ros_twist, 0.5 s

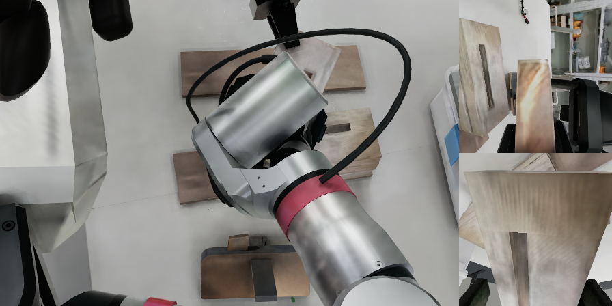R 298 47 210, 25 42 -87, -82 58 4, 85. L 324 139 220, 10 -93 -36, -5 -37 93, 28. Camera 161 -311 988, 7 37 -93, 98 -19 0

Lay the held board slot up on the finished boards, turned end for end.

right_twist: {linear: {x: 0.006, y: 0.017, z: -0.023}, angular: {x: 0.09, y: 0.12, z: 0.04}}
right_gripper: {position: 0.086}
left_twist: {linear: {x: 0.000, y: 0.000, z: 0.000}, angular: {x: 0.00, y: 0.00, z: 0.00}}
left_gripper: {position: 0.013}
